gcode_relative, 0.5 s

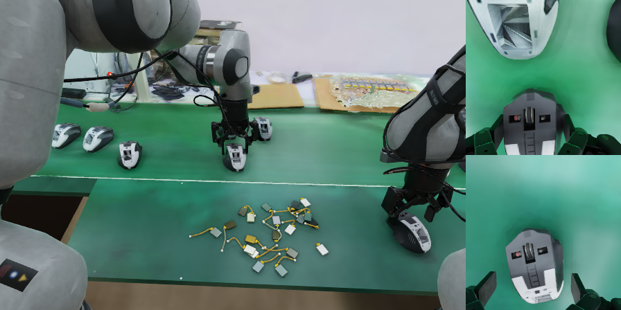R 303 -390 34, -25 -5 -97, 14 -99 2, 89. L 556 47 19, -28 -2 -96, 12 -99 -2, 71. Camera -128 25 647, 73 3 -68, 4 -100 0

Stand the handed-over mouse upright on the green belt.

T1 G91 G1 X-2.7 Y-0.4 Z-9.9 A0.0 B0.0 C0.0 S89.2
T2 G91 G1 X0.3 Y0.1 Z2.5 A0.0 B-0.5 C0.0 S89.2
